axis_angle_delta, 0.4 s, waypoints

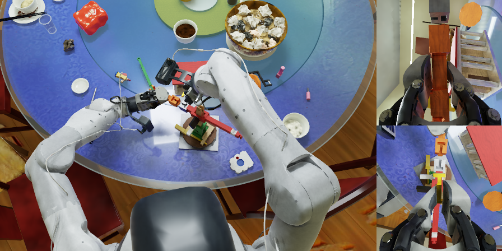R 483 -12 306, 25 31 -92, 88 -46 8, 6. L 546 67 166, 22 -97 12, -8 -14 -99, 19. Camera 58 -22 1139, 36 1 -93, 1 -100 -1

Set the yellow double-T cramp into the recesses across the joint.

right position: 1.8 0.0 -3.0; rotation: 0.12 0.64 -0.76 4.5; gripper: 0.0
left position: 0.0 0.0 -0.1; rotation: 0.90 -0.01 -0.44 0.2; gripper: 0.0
